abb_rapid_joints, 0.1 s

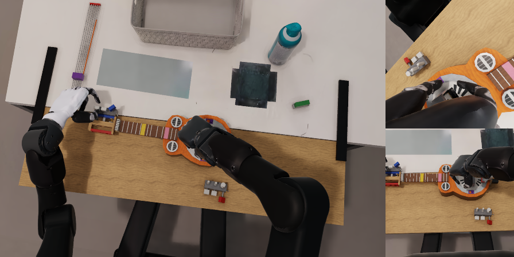R joints -108 -22 130 11 37 2 6, 429 -16 93, -37 -8 -92, 60 74 -31, 22, tips -16 95 167, -16 142 177, -33 104 137, -39 104 115, -53 104 115. L joints -35 21 13 1 57 12 -63, 515 272 97, 4 -72 -70, 100 4 2, 19, tips 42 111 147, 41 158 145, 50 116 106, 63 116 91, 86 113 82. Camera 297 -33 1038, 20 3 -98, 14 -99 0
T_ROB_R: MoveAbsJ [-107.9,-22.2,129.9,10.6,36.9,2.0,6.1], vmax, fine, tool0;
T_ROB_R: g_MoveTo 22.1;
T_ROB_R: Set_thumb [-16.3,94.5,167.4];
T_ROB_R: Set_index [-15.6,142.1,177.1];
T_ROB_R: Set_middle [-33.4,104.2,136.6];
T_ROB_R: Set_ring [-38.9,104.4,115.4];
T_ROB_R: Set_little [-53.4,104.1,114.8];
T_ROB_L: MoveAbsJ [-35.2,21.0,12.9,1.5,56.6,12.0,-63.3], vmax, fine, tool0;
T_ROB_L: g_MoveTo 18.8;
T_ROB_L: Set_thumb [41.6,110.7,146.6];
T_ROB_L: Set_index [40.9,158.5,144.8];
T_ROB_L: Set_middle [50.0,116.5,106.4];
T_ROB_L: Set_ring [62.6,115.8,91.1];
T_ROB_L: Set_little [85.6,113.3,82.1];

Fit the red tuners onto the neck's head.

T_ROB_R: MoveAbsJ [-106.1,-29.7,128.8,7.3,36.3,-3.1,1.7], vmax, fine, tool0;
T_ROB_R: g_MoveTo 24.0;
T_ROB_L: g_MoveTo 23.2;
T_ROB_L: Set_thumb [41.6,111.0,146.5];
T_ROB_L: Set_index [40.9,158.1,144.7];
T_ROB_L: Set_little [85.5,113.3,82.0];
